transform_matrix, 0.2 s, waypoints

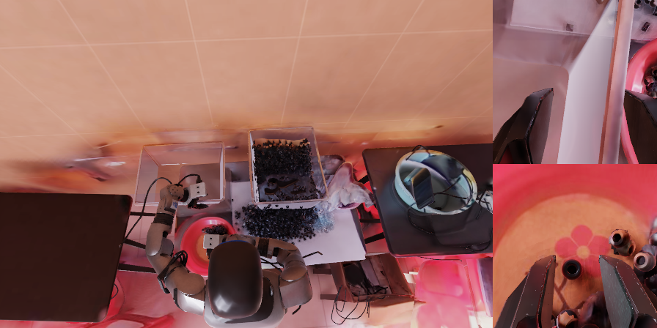R 168 127 16, 5 71 -71, 100 -7 0, 28. L 331 131 112, 3 -63 -78, -100 -9 3, 46. Camera 23 -13 1073, 43 -3 -90, -7 -100 0
right matrix: 0.045 0.998 0.049 0.168 0.705 -0.067 0.706 0.127 0.708 0.003 -0.706 0.016; gripper: 0.028
left matrix: 0.088 -0.996 0.027 0.331 -0.775 -0.086 -0.626 0.131 0.626 0.034 -0.779 0.112; gripper: 0.046

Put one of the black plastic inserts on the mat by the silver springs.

right matrix: 0.043 0.998 0.047 0.167 0.707 -0.064 0.704 0.117 0.706 0.003 -0.709 0.036
left matrix: 0.065 -0.997 0.052 0.336 -0.765 -0.083 -0.639 0.130 0.641 0.001 -0.767 0.137
